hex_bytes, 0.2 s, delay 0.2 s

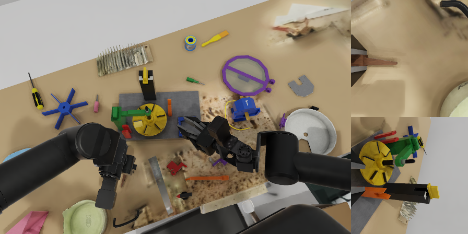R 30 703 246, -73 37 57, 61 0 79, 26. L -165 807 126, 0 100 0, -99 0 17, 16. Camera 822, 0 93 36, 100 0 0

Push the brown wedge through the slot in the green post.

800800800800800800BFD80E8016AA804806804FFF
